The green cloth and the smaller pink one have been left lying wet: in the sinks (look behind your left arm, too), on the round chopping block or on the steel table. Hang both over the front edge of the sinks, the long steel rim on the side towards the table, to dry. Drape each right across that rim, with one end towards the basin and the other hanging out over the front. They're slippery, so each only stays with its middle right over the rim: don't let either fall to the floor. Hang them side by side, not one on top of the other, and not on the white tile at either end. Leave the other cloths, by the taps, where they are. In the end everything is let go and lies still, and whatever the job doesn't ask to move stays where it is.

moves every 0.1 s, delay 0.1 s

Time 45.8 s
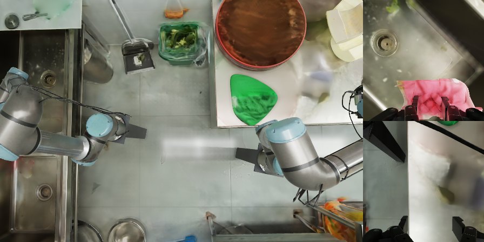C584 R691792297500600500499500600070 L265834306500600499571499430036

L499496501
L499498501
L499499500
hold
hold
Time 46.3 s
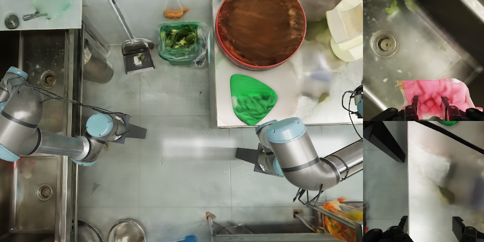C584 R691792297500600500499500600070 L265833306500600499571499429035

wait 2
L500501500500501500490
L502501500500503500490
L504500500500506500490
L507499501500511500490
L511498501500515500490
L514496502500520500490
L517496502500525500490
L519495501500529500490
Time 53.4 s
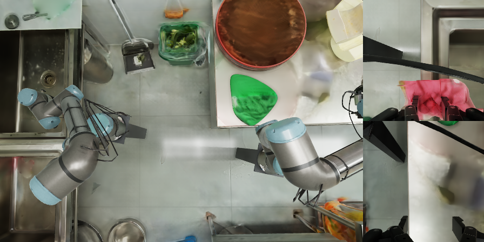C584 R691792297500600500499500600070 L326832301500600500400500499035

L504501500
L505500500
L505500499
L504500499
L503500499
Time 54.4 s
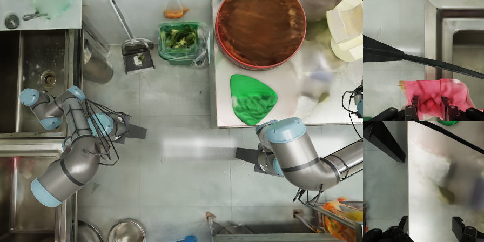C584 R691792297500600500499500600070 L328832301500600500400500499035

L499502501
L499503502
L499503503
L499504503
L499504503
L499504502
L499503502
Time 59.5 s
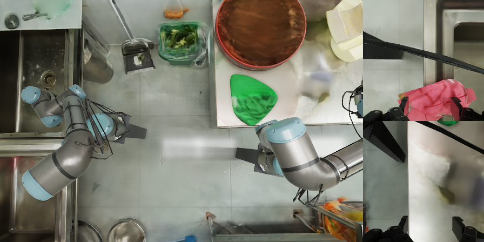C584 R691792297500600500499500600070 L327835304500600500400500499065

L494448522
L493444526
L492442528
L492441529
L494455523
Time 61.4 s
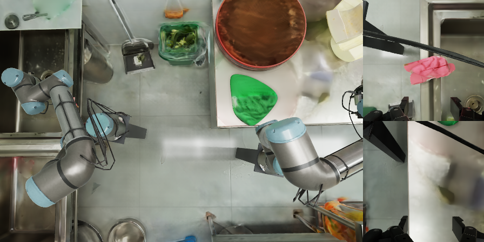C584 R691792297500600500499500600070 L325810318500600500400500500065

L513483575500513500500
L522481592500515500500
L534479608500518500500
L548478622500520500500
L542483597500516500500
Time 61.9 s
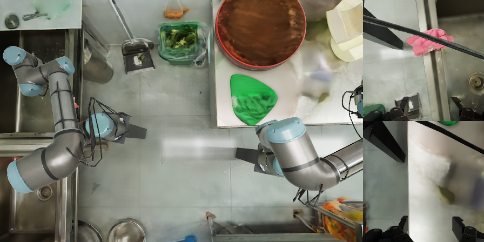C584 R691792297500600500499500600070 L330804341500600500401500514065

L557484605500518500500
L575485612500520500500
L564489590500516500500
L587489600500519500500
L611491606500521500500
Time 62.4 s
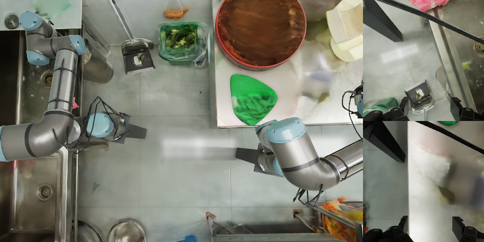C584 R691792297500600500499500600070 L349799372500600501405499532065

L594494585500517500500
L622495590499520500500
L594498564499515500500
L625500569499519500500
L598501549500514500500
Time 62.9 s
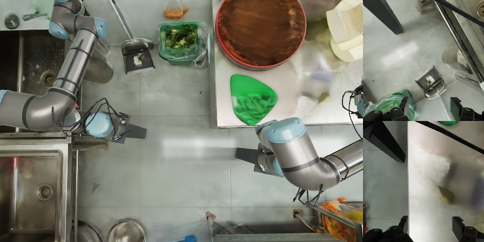C584 R691792297500600500499500600070 L380797398500600501413500550065

L634503553500518500500
L606503538500514500500
L644506538500518500500
L613506526499514500500
L652510521499519500500
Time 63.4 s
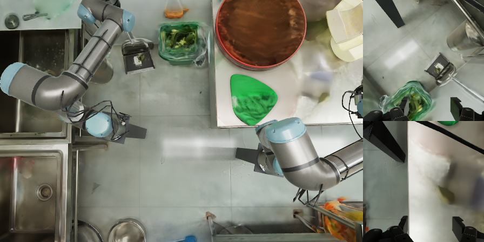C584 R691792297500600500499500600070 L412797410500600501422499562065

L619509513499514500500
L657513503500518500500
L622511499500514500500
L658516485500518500500
L622514484500514500500
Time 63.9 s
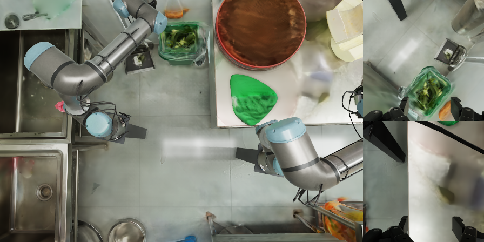C584 R691792297500600500499500600070 L457800413500600500435500576065

L655519467500518500500
L619516470500514500500
L649521450500517500500
L614517458499513500500
L640523436499516501500
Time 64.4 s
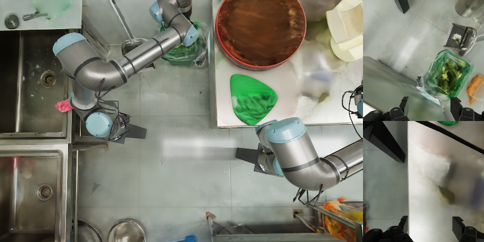C584 R691792297500600500499500600070 L498804403500600501448500586065

L606519447499512501500
L629525424500516501500
L598520438500512500500
L617525415500515500500
L587520433500511500500
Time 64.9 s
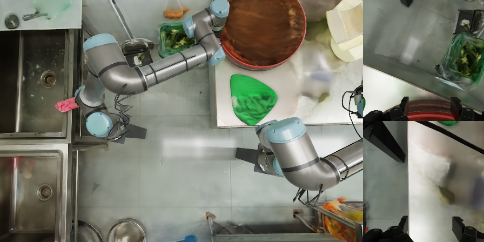C584 R691792297500600500499500600070 L533810384500600500461500592065

L602525411500514500500
L576520430500510500500
L587524410500513500500
L591528395500514500500
L573523413500511501500
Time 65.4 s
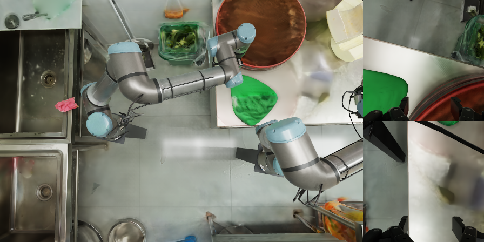C584 R691792297500600500499500600070 L560816359501600500473500596065

L573525404500512501500
L566525404500511501500
L560524405500511501500
L551522414500510500500
L537518433500507500500
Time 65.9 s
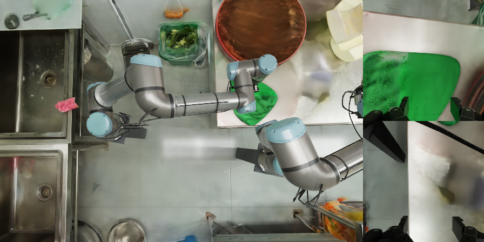C584 R691792297500600500499500600070 L580823330500600500486500599065

L523513456500505500500
L513509474
L507505487
L503504494
L502503497
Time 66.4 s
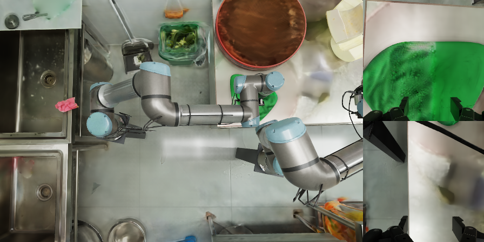C584 R691792297500600500499500600070 L587826316500600500491500600065

L501502499
hold
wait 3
L499510500
L499529499
L499539499
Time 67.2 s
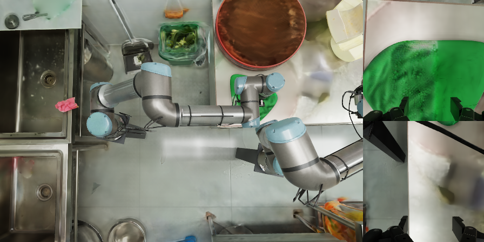C584 R691792297500600500499500600070 L588827315500600500491500600065

L499536499
L499526499
L499515499
L499508499
L499504499
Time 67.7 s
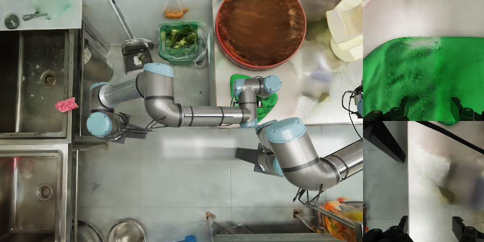C584 R691792297500600500499500600070 L588835315500600500491500600065

L499502499
hold
hold
hold
hold
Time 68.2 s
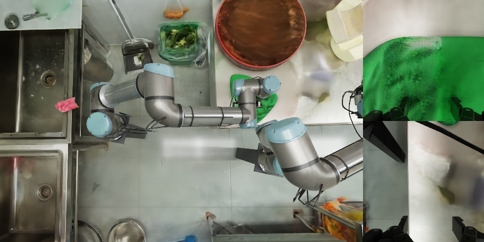C584 R691792297500600500499500600070 L587837315500600500491500600065

hold
hold
hold
hold
hold
L501498500
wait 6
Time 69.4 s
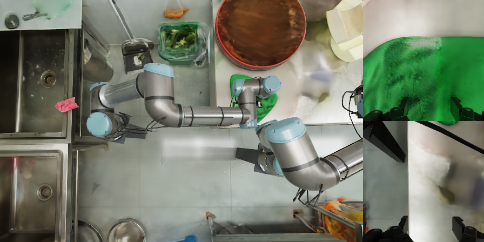C584 R691792297500600500499500600070 L587836315500600500491500600065

hold
hold
hold
L500502500500501500506
L500503500500501500505
L500504500500501500506
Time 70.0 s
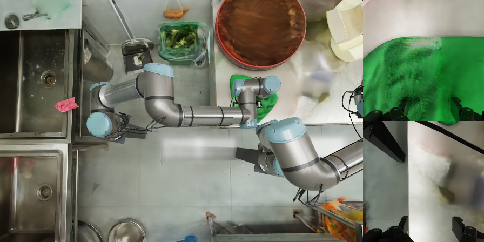C584 R691792297500600500499500600070 L587836315500600500491500600065

L500504500500500500505
L499505500
L499506500
L499506500
L499506500
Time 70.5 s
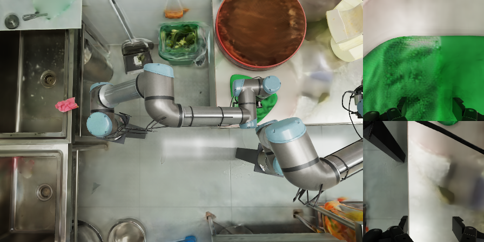C584 R691792297500600500499500600070 L588836315501600500491500600070

L499507500
L499507500
L499507500
L499506500
L499506500
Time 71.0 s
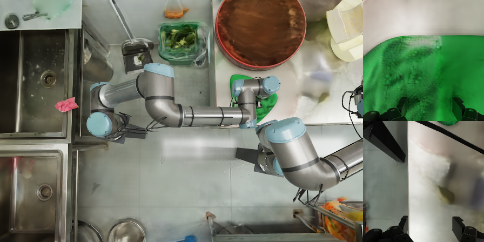C584 R691792297500600500499500600070 L588837315501600500491500600070

L500506500
L500506500
L500505500
L500505500
L499505500
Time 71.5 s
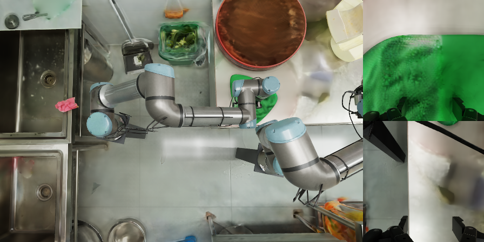C584 R691792297500600500499500600070 L588839315501600500491500600070

L499505500
L499505500
L500500500
hold
hold
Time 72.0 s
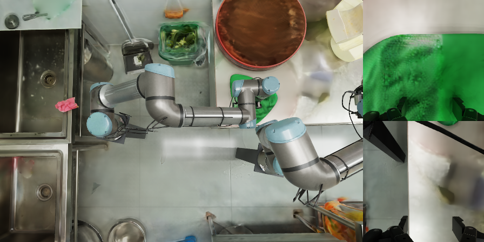C584 R691792297500600500499500600070 L588839315501600500491500600070

L500498500
L500498500
hold
hold
L500499500500500499460
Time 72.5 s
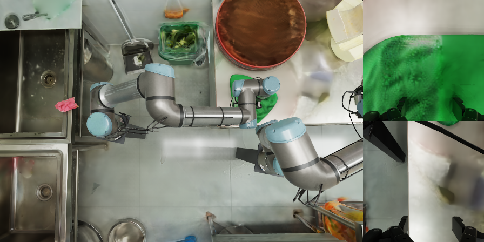C584 R691792297500600500499500600070 L588839315500600500491500600070

L500500500500500499460
L500500500500500499460
hold
L499500501500500500460
L499502501500500501460
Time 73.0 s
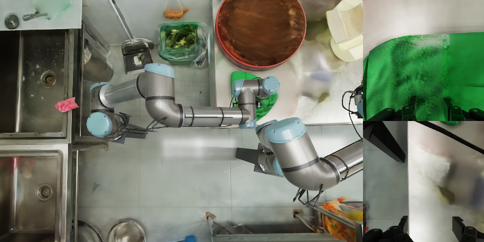C584 R691792297500600500499500600070 L588838315501600500491500600037

L499502500500500501468
L499502500500500501468
L499502500500500501468
L499502500
L499502500
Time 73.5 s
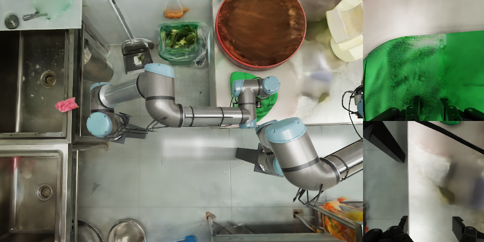C584 R691792297500600500499500600070 L588838315501600500491500600032

L499502500
L499502500
L499502500
L499503500
L499503500
L499503500
L500500500
hold
L500499500
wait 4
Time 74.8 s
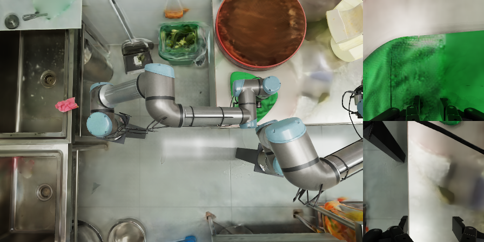C584 R691792297500600500499500600070 L588838315501600500491500600032

hold
L497489500
L495478499
L489460498
L484444498
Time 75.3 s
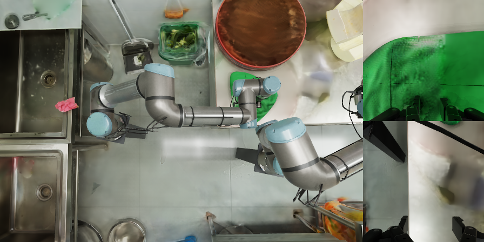C584 R691792297500600500499500600070 L587837315500600500491500600032

L477433497
L470427497
L463425498
L457426498
L453427498
